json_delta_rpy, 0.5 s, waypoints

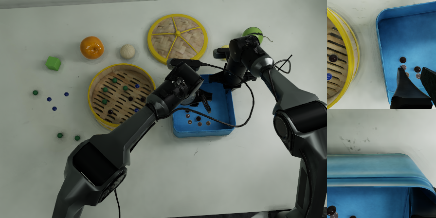R 423 -196 26, -8 0 -100, -2 -100 1, 3. L 364 -43 102, 19 -8 -98, -19 -98 4, 27. Camera 56 34 855, 35 -1 -94, -7 -100 -1

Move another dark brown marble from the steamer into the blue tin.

{"right": {"position": {"x": 0.0, "y": -0.3, "z": 0.0}, "rotation": {"roll": -0.1, "pitch": 0.0, "yaw": 0.0}, "grip": 0.00}, "left": {"position": {"x": -0.9, "y": 208.8, "z": -4.8}, "rotation": {"roll": 4.7, "pitch": 11.3, "yaw": -4.9}, "grip": 0.28}}
